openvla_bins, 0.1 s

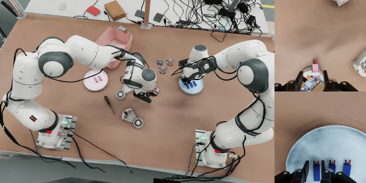R 379 -67 1239, 3 53 84, 95 -28 14, 28. L 74 13 1145, 5 28 96, -89 -42 18, 44. Camera 1122, 2 -41 -91

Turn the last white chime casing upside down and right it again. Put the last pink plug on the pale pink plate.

120 131 118 135 117 114 81 128 128 128 128 128 128 127
